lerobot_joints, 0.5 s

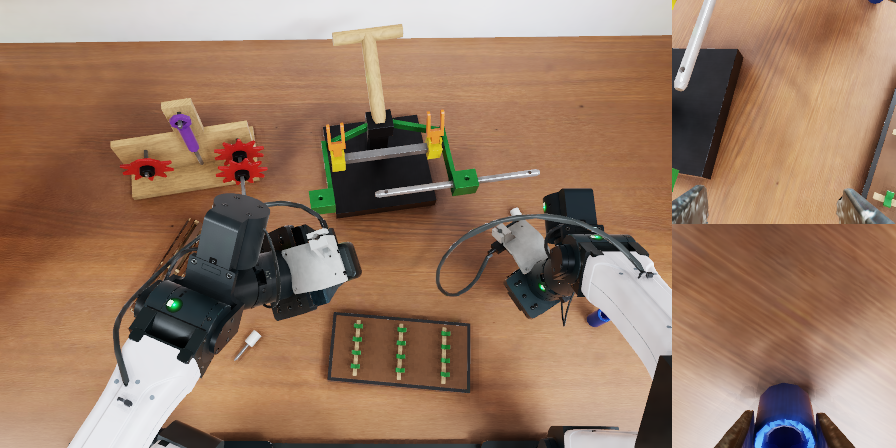R joints -1 88 43 -40 -4 -32, 254 -236 26, 12 7 -99, 53 -85 0, 22. L joints -22 62 48 -33 27 45, 246 60 197, 38 -66 -65, -93 -28 -25, 49. Camera 25 41 881, 37 2 -93, 0 -100 -2
{"right_j1.pos": -0.9, "right_j2.pos": 87.6, "right_j3.pos": 43.4, "right_j4.pos": -39.5, "right_j5.pos": -4.3, "right_j6.pos": -31.9, "right_grip.pos": 24, "left_j1.pos": -22.1, "left_j2.pos": 62.1, "left_j3.pos": 48.0, "left_j4.pos": -33.2, "left_j5.pos": 27.4, "left_j6.pos": 45.3, "left_grip.pos": 53}

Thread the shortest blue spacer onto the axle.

{"right_j1.pos": 0.2, "right_j2.pos": 83.3, "right_j3.pos": 56.0, "right_j4.pos": -57.1, "right_j5.pos": -11.0, "right_j6.pos": -29.8, "right_grip.pos": 12, "left_j1.pos": -22.1, "left_j2.pos": 62.1, "left_j3.pos": 48.0, "left_j4.pos": -33.2, "left_j5.pos": 27.4, "left_j6.pos": 45.3, "left_grip.pos": 52}
